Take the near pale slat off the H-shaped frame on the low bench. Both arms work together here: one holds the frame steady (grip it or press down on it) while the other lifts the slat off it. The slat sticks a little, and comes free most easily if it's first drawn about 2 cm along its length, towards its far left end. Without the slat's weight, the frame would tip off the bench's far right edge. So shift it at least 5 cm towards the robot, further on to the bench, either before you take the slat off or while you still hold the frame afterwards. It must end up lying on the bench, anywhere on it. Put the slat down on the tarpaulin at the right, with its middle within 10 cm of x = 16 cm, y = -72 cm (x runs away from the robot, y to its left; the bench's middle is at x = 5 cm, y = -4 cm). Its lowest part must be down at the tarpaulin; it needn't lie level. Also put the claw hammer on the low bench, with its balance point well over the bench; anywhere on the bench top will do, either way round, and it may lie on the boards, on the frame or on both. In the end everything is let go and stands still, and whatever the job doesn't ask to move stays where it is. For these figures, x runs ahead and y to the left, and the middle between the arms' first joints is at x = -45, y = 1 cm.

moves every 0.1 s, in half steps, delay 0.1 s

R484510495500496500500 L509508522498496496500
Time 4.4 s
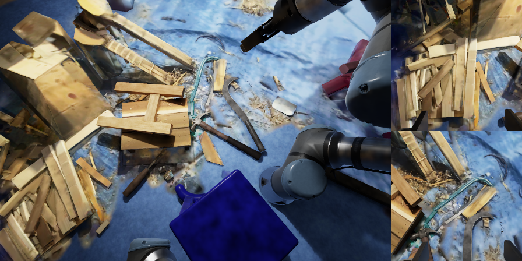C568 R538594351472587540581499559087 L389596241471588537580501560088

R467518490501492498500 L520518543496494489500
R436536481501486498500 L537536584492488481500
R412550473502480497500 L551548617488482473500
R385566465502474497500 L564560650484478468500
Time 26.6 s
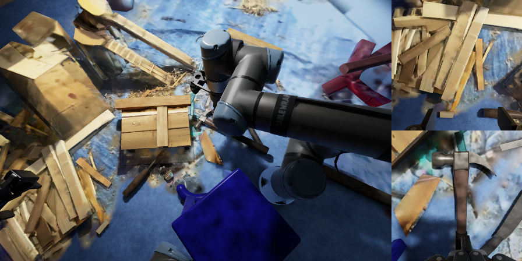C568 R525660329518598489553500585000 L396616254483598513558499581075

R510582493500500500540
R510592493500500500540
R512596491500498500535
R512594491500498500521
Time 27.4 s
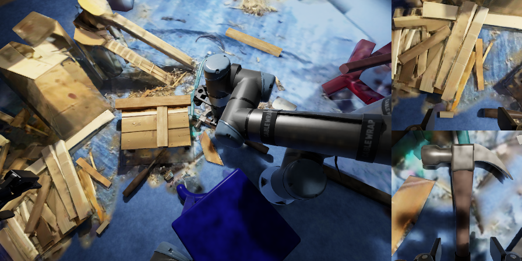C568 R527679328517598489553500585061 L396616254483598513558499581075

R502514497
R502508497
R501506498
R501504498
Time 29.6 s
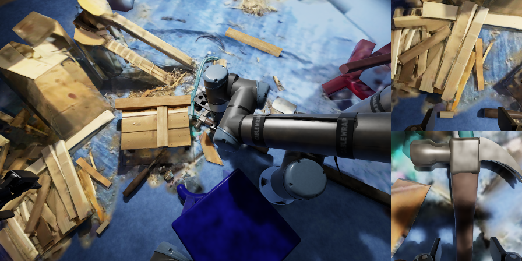C568 R527689327518598489553500585061 L396616254483598513558499581075

R500528500502498501460
R500518500502498501460
R500508500501498498460
R500500500
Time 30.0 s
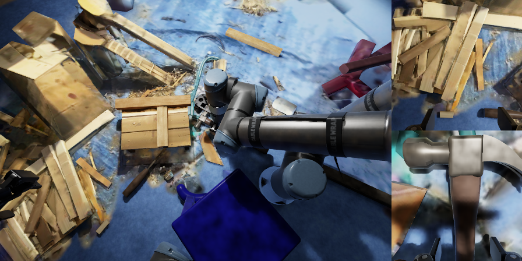C568 R527693327517598489553500585056 L396616254483598513558499581075

R498496499501500498460
R498494499500500500465
R498492499500500500468
R497490500500500500468
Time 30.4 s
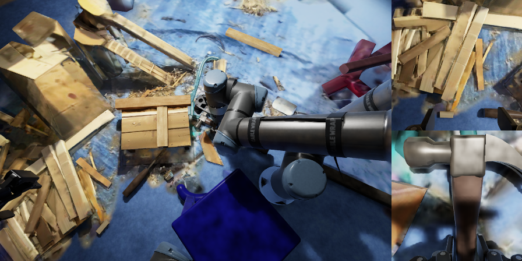C568 R528693327518598489552500585032 L396616254483598513558499581075

R498468503502500501468
R499446504
R498414506
R498390509
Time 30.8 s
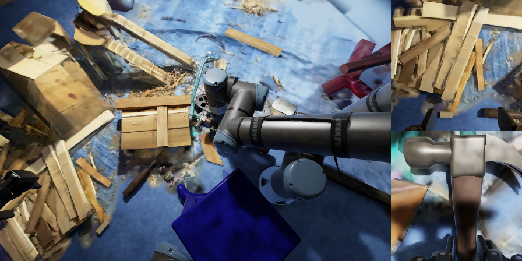C568 R528690327518598489552500585032 L396616254483598513558499581075

R497366508
R497350508
R495354506
R495364506
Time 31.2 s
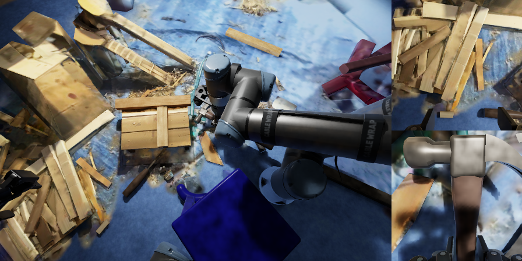C568 R527675328518598489552500585032 L396616254483598513558499581075

R496400505
R498432503
R500460503
R500478503
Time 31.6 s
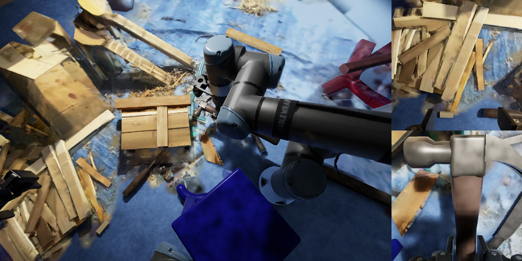C568 R527663328518598489552500585032 L396616254483598513558499581075

R499488502
R499492502
R499494502
R499496502
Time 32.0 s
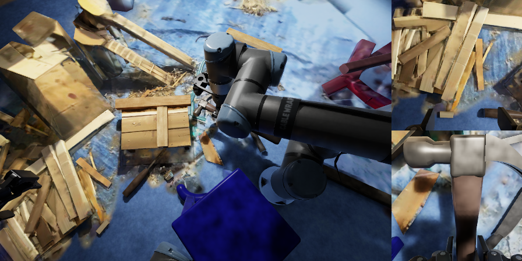C568 R527661328518598489552500585032 L396616254483598513558499581075

R499496502
R499496502
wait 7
R478486499500494500490
R460472497501488498490
R418452493504478498490
R384436490505468496490
R347442489508458496490
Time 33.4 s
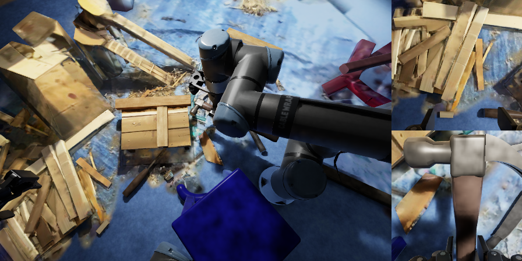C568 R523657328518598491549499587032 L396616254483598513558499581075

R319450490509452494490
R299468490509448494490
R286482490512446494490
R279496490512446494490
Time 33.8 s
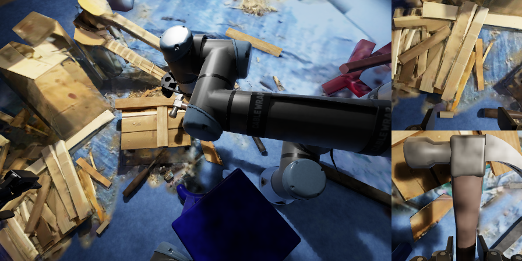C568 R502651328521598498531495595032 L396616254483598513558499581075

R279504490512446494490
R288524487509452494490
R303538485508456496490
R331564481505468496490
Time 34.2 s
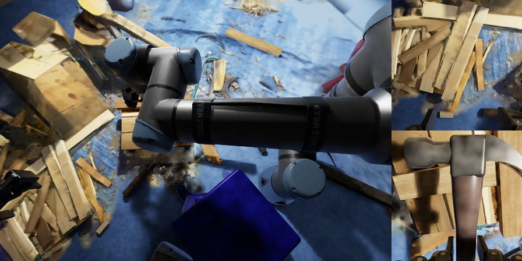C568 R476651327523597508510490599032 L396616254483598513558499581075

R357584479504478498490
R392596480503486500490
R419600481503492500490
R447588487
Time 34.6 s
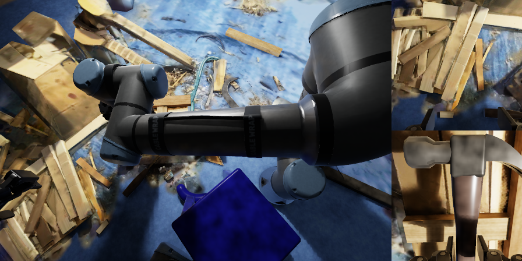C568 R457661324522597512498488599032 L396616254483598513558499581075

R467576490
R484554495
R494538495
R498522499
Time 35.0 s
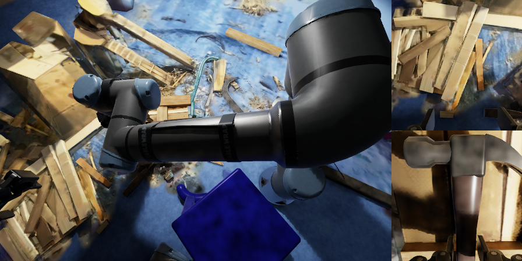C568 R453669324522597513497487599032 L396616254483598513558499581075

R500514497
R501508498
R501506498
R501506498
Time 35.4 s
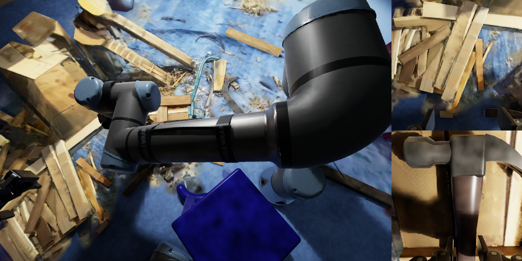C568 R453670323522597513497487599032 L396616254483598513558499581075

R501506498
R501506498
R501504498
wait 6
R501502498498500499530
R501502498498500499530
R501502498498500499530
R501502498498500499530
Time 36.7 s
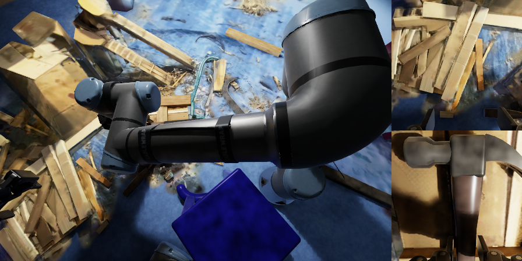C568 R453670323522597513497487599032 L396616254483598513558499581075

R500502500498500499529
R500500500500500500512
hold
hold
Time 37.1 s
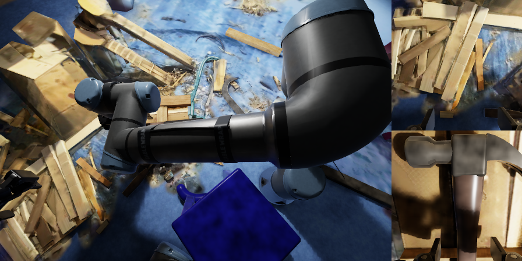C568 R453670323523597513497487599061 L396616254483598513558499581075

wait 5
R497480498
R491460496
R492426494500500503500
R490396493500500507500
R516372502499498517500
R542358512498496529500
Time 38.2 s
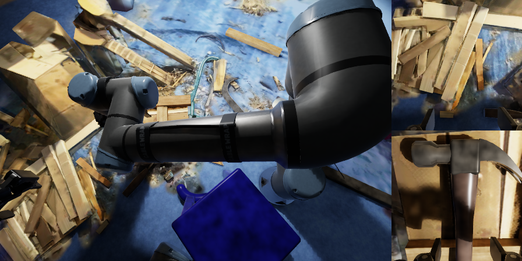C568 R452663323521597513498487599061 L396616254483598513558499581075

R565356520498496536500
R584360529498494542500
R581380526498496539500
R572400525499496534500
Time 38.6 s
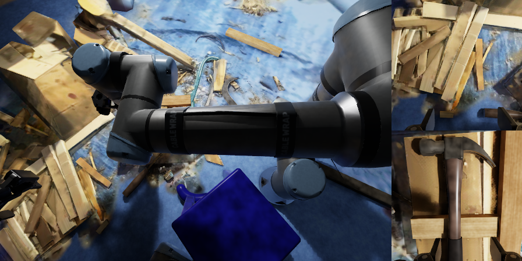C568 R459646325508599513498487599061 L396616254483598513558499581075

R551432516499496524500
R533458510501498516500
R518478506498498509500
R509490502
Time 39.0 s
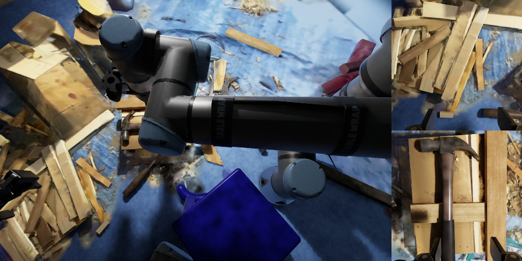C568 R465636327496599513498487599061 L396616254483598513558499581075

R504496501
hold
hold
hold
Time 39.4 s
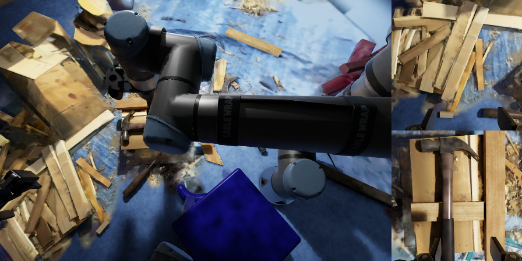C568 R466636327495599512498488599061 L396616254483598513558499581075

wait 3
L488496483
L474490468
L452480441
L435472420
L431470415
L433470416
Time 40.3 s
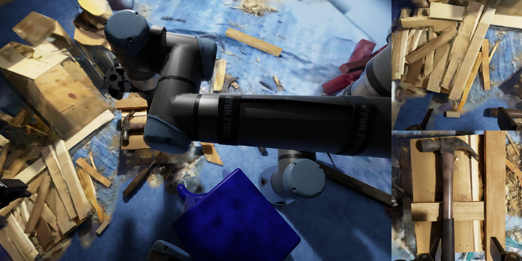C568 R466636327495599512497488599061 L391614248483598513558499581075

L452478438
L468484460
L481490478
L491494488
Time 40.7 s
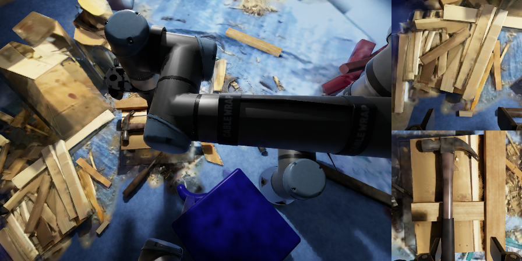C568 R466636327495599512497488599061 L385612240483598513558499581075

L495496494
L497498498
hold
hold
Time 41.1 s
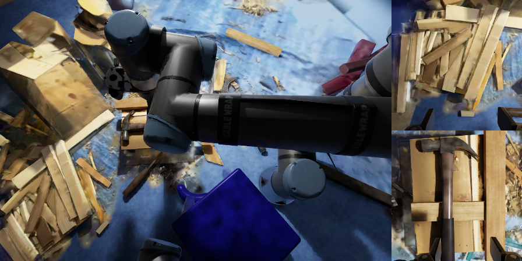C568 R466636327495599512498488599061 L384611239483598513558499581075

hold
hold
hold
hold
